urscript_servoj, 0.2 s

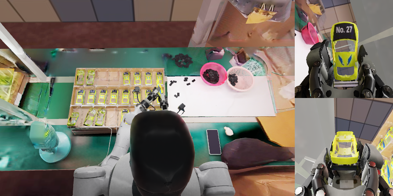R joints -96 -97 75 -99 -21 -17 -8, 480 -86 245, 96 12 24, 25 -11 -96, 67. L joints 72 -98 -73 -73 3 -24 -26, 518 -65 254, 68 -69 27, -27 10 96, 53. Camera 29 29 1281, 39 -2 -92, -3 -100 1
servoj([-1.6731, -1.6922, 1.3163, -1.7270, -0.3651, -0.2910, -0.1446]) # right
rq_move(114) # right
servoj([1.2494, -1.7126, -1.2673, -1.2702, 0.0585, -0.4218, -0.4514]) # left
rq_move(142) # left

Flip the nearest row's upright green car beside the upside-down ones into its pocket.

servoj([-1.6719, -1.6890, 1.3160, -1.7270, -0.3612, -0.2907, -0.1413]) # right
rq_move(198) # right
servoj([1.2512, -1.7146, -1.2654, -1.2696, 0.0611, -0.4207, -0.4570]) # left
rq_move(228) # left
